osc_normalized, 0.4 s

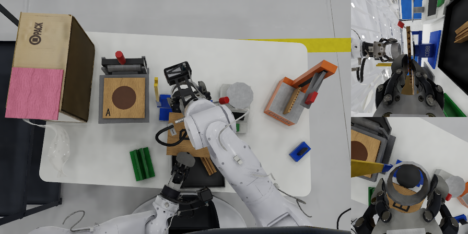R 502 5 201, 54 19 -82, 32 -95 -1, 102. L 318 2 126, 90 -43 -1, -1 1 -100, 7. Camera 300 40 983, 17 0 -99, -3 -100 0

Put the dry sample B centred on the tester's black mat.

[0.000, 0.000, 0.000, 0.000, 0.000, 0.000, -0.07, 0.283, 0.059, 0.004, 0.005, -0.005, 0.024, 0.96]
